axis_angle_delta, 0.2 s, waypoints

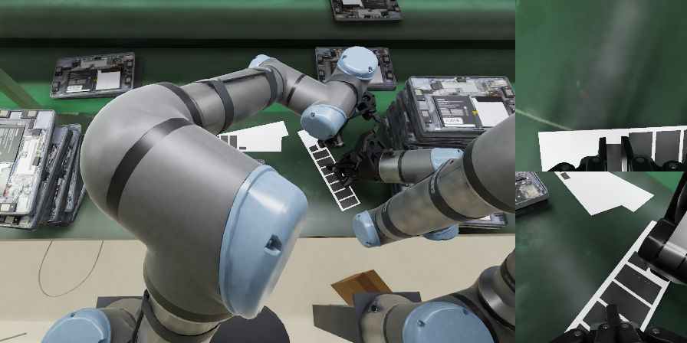R 414 -209 16, 35 57 -74, 86 -52 0, 0. L 491 -193 24, -1 1 -100, -94 -35 0, 16. Camera 66 17 761, 41 -2 -91, -2 -100 1

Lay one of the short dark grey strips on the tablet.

right position: 0.0 0.0 0.0; rotation: -0.60 0.14 -0.79 0.1
left position: 0.2 -0.1 0.8; rotation: -0.77 -0.63 -0.06 0.4; gripper: 0.0
